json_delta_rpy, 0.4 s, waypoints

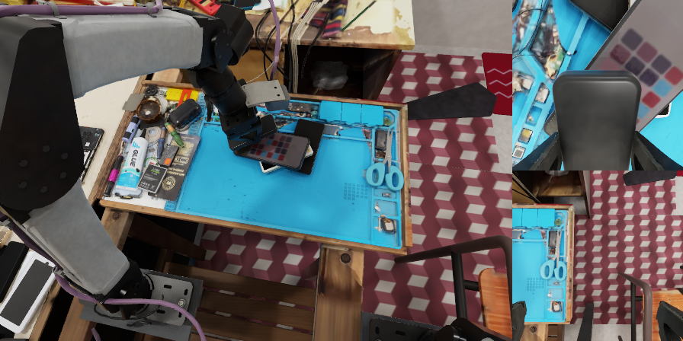R 278 -297 316, 49 1 -87, 0 -100 -1, 90. L 343 99 66, 0 -30 -95, -91 -40 13, 45. Camera 51 -2 560, 37 14 -92, 17 -98 -8

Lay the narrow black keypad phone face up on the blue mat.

{"right": {"position": {"x": -2.7, "y": 16.5, "z": -8.5}, "rotation": {"roll": 16.9, "pitch": -9.5, "yaw": -6.5}, "grip": 0.95}, "left": {"position": {"x": 5.8, "y": -12.9, "z": 41.3}, "rotation": {"roll": -15.1, "pitch": -0.3, "yaw": 18.5}, "grip": 0.36}}
